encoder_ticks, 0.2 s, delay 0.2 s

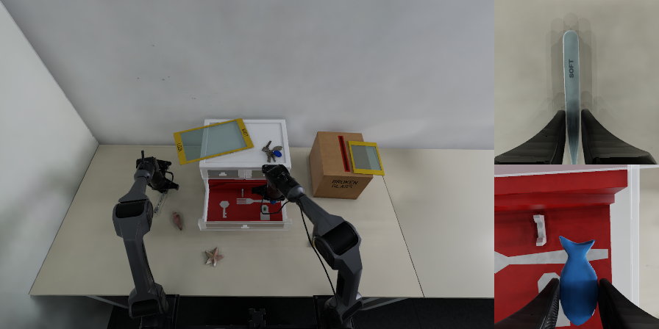R joints 32 111 -92 -8 68 37, 371 -100 152, 18 -5 -98, -7 -100 4, 29. L joints 9 131 -100 -3 60 24, 460 364 36, 8 -1 -100, -20 -98 0, 11. Camera -100 12 1055, 57 -1 -82, 1 -100 2
2412,3309,996,1957,2824,2473,29,2153,3536,912,2015,2725,2317,11

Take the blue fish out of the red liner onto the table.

2412,3291,987,1958,2820,2472,0,2153,3536,912,2015,2725,2317,0
